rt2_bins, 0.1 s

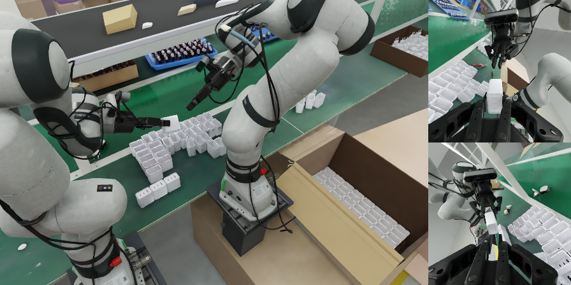R 266 -222 247, -13 91 -39, 70 -20 -69, 18. L 250 -106 235, -23 -91 -35, -78 -4 62, 32. Camera -465 197 901, 57 -41 -71, -58 -81 0

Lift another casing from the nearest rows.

0 125 124 127 116 133 123 204 126 131 125 140 123 122 255
